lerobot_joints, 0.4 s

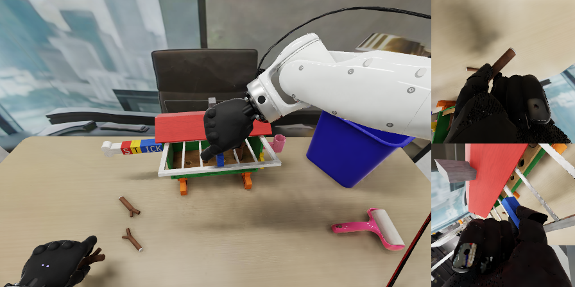R joints -1 -55 -5 -79 -83 -48 -36, 479 -10 259, 19 0 -98, 6 -100 1, 10, tips -14 -142 199, -12 -155 192, -21 -125 110, -6 -125 109, 8 -117 98. L joints 140 -62 -99 -130 81 6 -18, 291 292 83, 18 -23 -96, 92 37 8, 14, tips -8 132 202, 0 152 193, -19 123 108, -9 124 94, 8 116 92. Camera 166 -8 612, 69 1 -72, 1 -100 0
{"right_j1.pos": -1.5, "right_j2.pos": -55.2, "right_j3.pos": -4.7, "right_j4.pos": -79.2, "right_j5.pos": -82.7, "right_j6.pos": -48.4, "right_j7.pos": -35.6, "right_grip.pos": 11, "right_thumb_x.pos": -13.8, "right_thumb_y.pos": -141.6, "right_thumb_z.pos": 199.3, "right_index_x.pos": -12.3, "right_index_y.pos": -155.0, "right_index_z.pos": 192.2, "right_middle_x.pos": -20.9, "right_middle_y.pos": -124.9, "right_middle_z.pos": 110.5, "right_ring_x.pos": -5.8, "right_ring_y.pos": -125.1, "right_ring_z.pos": 109.4, "right_little_x.pos": 8.0, "right_little_y.pos": -117.4, "right_little_z.pos": 98.2, "left_j1.pos": 140.1, "left_j2.pos": -62.4, "left_j3.pos": -99.0, "left_j4.pos": -130.1, "left_j5.pos": 80.8, "left_j6.pos": 6.2, "left_j7.pos": -17.6, "left_grip.pos": 15, "left_thumb_x.pos": -7.7, "left_thumb_y.pos": 131.7, "left_thumb_z.pos": 202.5, "left_index_x.pos": -0.5, "left_index_y.pos": 151.8, "left_index_z.pos": 193.4, "left_middle_x.pos": -19.3, "left_middle_y.pos": 123.0, "left_middle_z.pos": 108.0, "left_ring_x.pos": -9.0, "left_ring_y.pos": 124.1, "left_ring_z.pos": 93.6, "left_little_x.pos": 7.5, "left_little_y.pos": 115.6, "left_little_z.pos": 92.4}

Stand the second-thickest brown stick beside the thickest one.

{"right_j1.pos": -1.5, "right_j2.pos": -55.2, "right_j3.pos": -4.7, "right_j4.pos": -79.2, "right_j5.pos": -82.7, "right_j6.pos": -48.4, "right_j7.pos": -35.6, "right_grip.pos": 0, "right_thumb_x.pos": -14.6, "right_thumb_y.pos": -142.0, "right_thumb_z.pos": 199.3, "right_index_x.pos": -12.5, "right_index_y.pos": -155.5, "right_index_z.pos": 192.5, "right_middle_x.pos": -20.9, "right_middle_y.pos": -124.9, "right_middle_z.pos": 110.5, "right_ring_x.pos": -5.8, "right_ring_y.pos": -125.1, "right_ring_z.pos": 109.4, "right_little_x.pos": 8.0, "right_little_y.pos": -117.4, "right_little_z.pos": 98.2, "left_j1.pos": 140.2, "left_j2.pos": -63.2, "left_j3.pos": -99.4, "left_j4.pos": -129.6, "left_j5.pos": 79.5, "left_j6.pos": 6.0, "left_j7.pos": -16.1, "left_grip.pos": 0, "left_thumb_x.pos": -7.7, "left_thumb_y.pos": 131.7, "left_thumb_z.pos": 202.5, "left_index_x.pos": -0.5, "left_index_y.pos": 151.9, "left_index_z.pos": 193.5, "left_middle_x.pos": -19.3, "left_middle_y.pos": 123.0, "left_middle_z.pos": 108.0, "left_ring_x.pos": -9.1, "left_ring_y.pos": 124.2, "left_ring_z.pos": 93.6, "left_little_x.pos": 7.6, "left_little_y.pos": 115.6, "left_little_z.pos": 92.4}
